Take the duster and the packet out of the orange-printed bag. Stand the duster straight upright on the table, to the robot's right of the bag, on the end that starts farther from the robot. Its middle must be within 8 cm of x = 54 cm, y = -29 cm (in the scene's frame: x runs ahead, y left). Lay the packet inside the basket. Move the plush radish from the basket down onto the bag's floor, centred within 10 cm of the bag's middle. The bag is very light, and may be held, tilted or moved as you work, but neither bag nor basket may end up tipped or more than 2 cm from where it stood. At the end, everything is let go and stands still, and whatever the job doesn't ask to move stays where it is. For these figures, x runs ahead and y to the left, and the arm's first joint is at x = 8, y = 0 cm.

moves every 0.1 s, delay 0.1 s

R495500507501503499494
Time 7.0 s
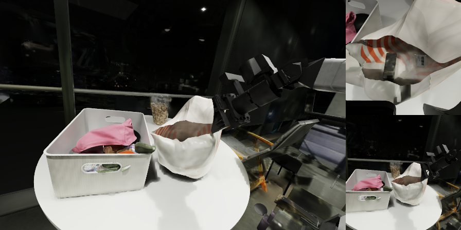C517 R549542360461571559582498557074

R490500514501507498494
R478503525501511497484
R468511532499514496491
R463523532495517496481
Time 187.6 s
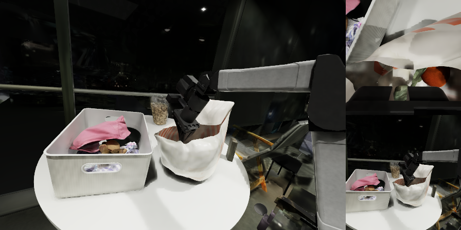C517 R520564369472590533577500564000

R516482524509505507500
R518487522508505506500
R518495519506504504500
R516499519504503502500
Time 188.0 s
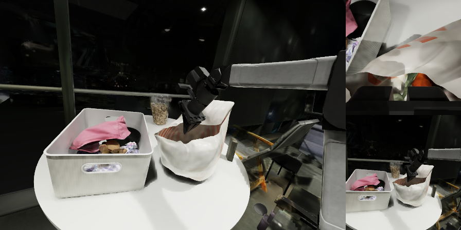C517 R523556376466583544581502559000

R511504518
R508506517
R503507515
R498507515
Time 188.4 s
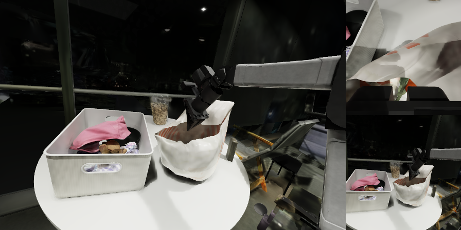C517 R526554380466581548583501556000

R494511515
R494518513497498497500
R495523512495498496500
R495524510495498496500
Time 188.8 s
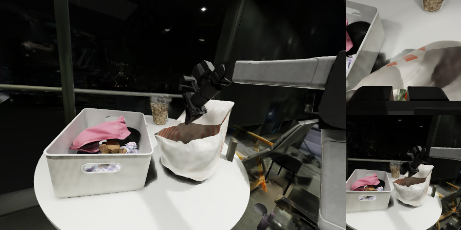C517 R523550385464578551583501556000

R494521511495498496500
R494521509495498496500
R497521506495498496500
R502524501494499495500
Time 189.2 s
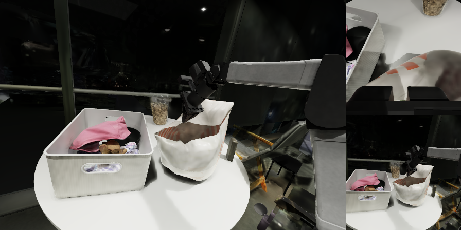C517 R520550389463576553583502556000

R504525499493499494500
R504525498493499494500
R505525499493499494500
R506526498493499494500
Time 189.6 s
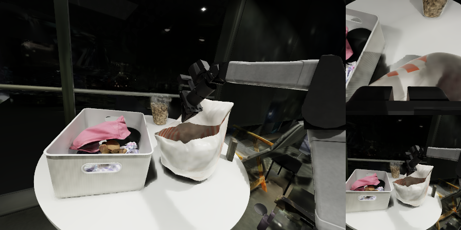C517 R519550389463576553583502556000

R505524497493499495500
R504516496495499496500
R503506497497499498500
hold
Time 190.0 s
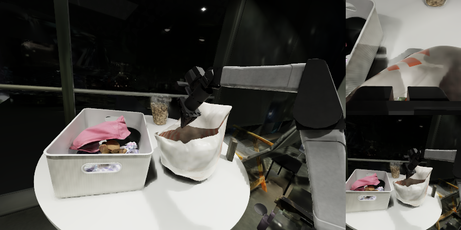C517 R520556388466581548582501557000

R500498501
R499497502
R499498502
R499498501
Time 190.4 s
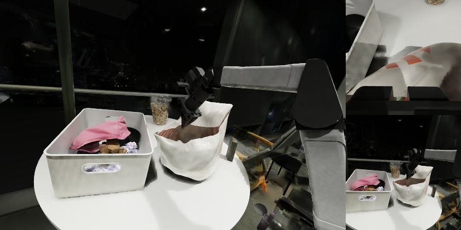C517 R521556388467582547582500557000

hold
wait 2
R496499502
R494500504
R491500506
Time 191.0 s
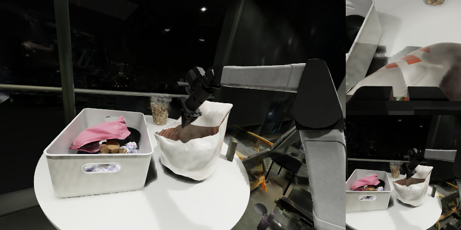C517 R521556389467581548582500557000

R490501506
R493503503
R496504499
R499504496
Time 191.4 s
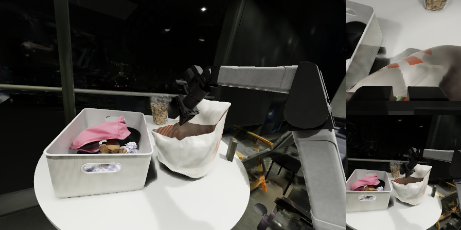C517 R518555392466580549582500557000

R499504495
R499503496
R499503497
R500502498
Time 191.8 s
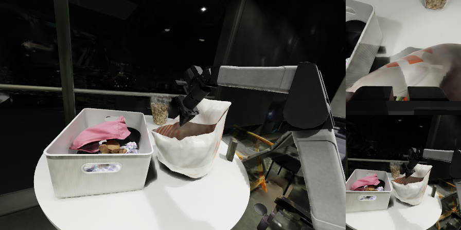C517 R519556391466581548582500557000

R499502499
hold
hold
hold
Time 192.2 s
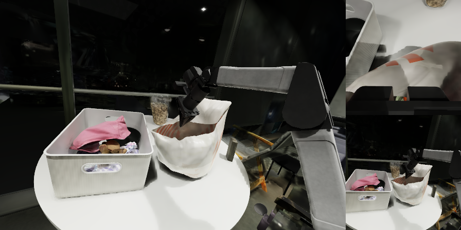C517 R519556391467581548582500557000

hold
R502496493
R505494487
R509489480
R512483474
R512467472502501501500
R512456472503501502500
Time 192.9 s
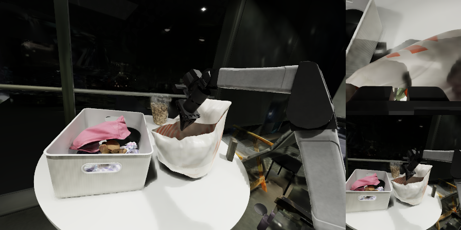C517 R520558387468584545582500557000

R514450469503503502514
R516450467503505501511
R518451466504509501531
R520451466505513502516
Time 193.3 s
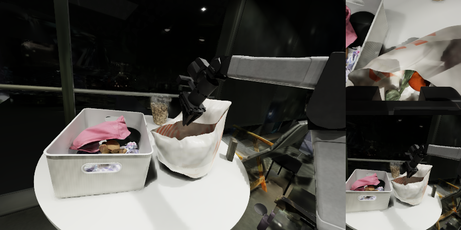C517 R522548378468583545582502557018

R522453466506515502530
R525457465506517502517
R525463464505516501529
R525469462504514500516
